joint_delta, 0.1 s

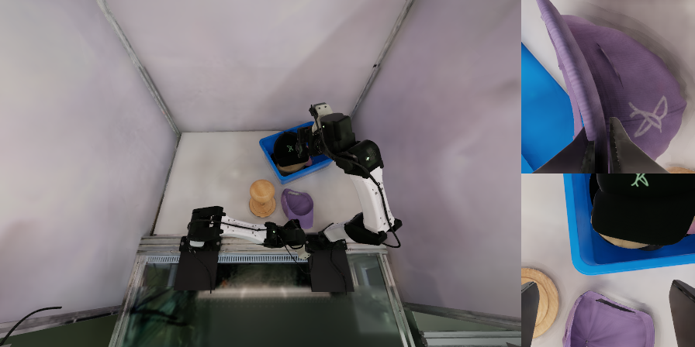R joints 33 81 125 -77 12 8, 270 -171 445, 81 27 -52, 31 -95 -1, 71. L joints -93 109 69 -7 -25 63, 76 -166 101, 39 -64 -66, -38 54 -75, 5. Camera -171 -6 976, 51 1 -86, -1 -100 -2

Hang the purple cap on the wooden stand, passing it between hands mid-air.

R500500500500500500499 L500467569399500500495
